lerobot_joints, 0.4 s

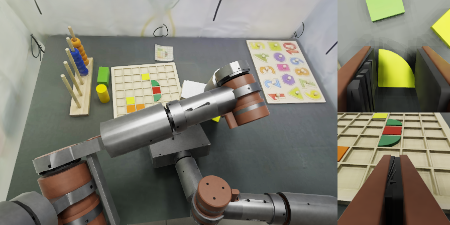R joints -55 111 19 -58 -41 72 85, 466 98 28, 92 16 -37, 17 -99 0, 0. L joints -129 -107 150 -67 -12 90 -59, 497 -9 28, 29 -8 -95, -26 -97 0, 24. Camera 205 163 564, 46 -12 -88, -8 -99 9
{"right_j1.pos": -54.7, "right_j2.pos": 111.0, "right_j3.pos": 19.4, "right_j4.pos": -57.9, "right_j5.pos": -41.0, "right_j6.pos": 72.4, "right_j7.pos": 84.9, "right_grip.pos": 0, "left_j1.pos": -129.0, "left_j2.pos": -106.6, "left_j3.pos": 150.0, "left_j4.pos": -67.3, "left_j5.pos": -11.5, "left_j6.pos": 89.6, "left_j7.pos": -59.2, "left_grip.pos": 34}

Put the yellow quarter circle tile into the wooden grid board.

{"right_j1.pos": -54.7, "right_j2.pos": 111.0, "right_j3.pos": 19.7, "right_j4.pos": -58.0, "right_j5.pos": -40.5, "right_j6.pos": 72.5, "right_j7.pos": 84.5, "right_grip.pos": 0, "left_j1.pos": -130.9, "left_j2.pos": -100.1, "left_j3.pos": 149.4, "left_j4.pos": -77.4, "left_j5.pos": -19.2, "left_j6.pos": 91.2, "left_j7.pos": -44.3, "left_grip.pos": 28}
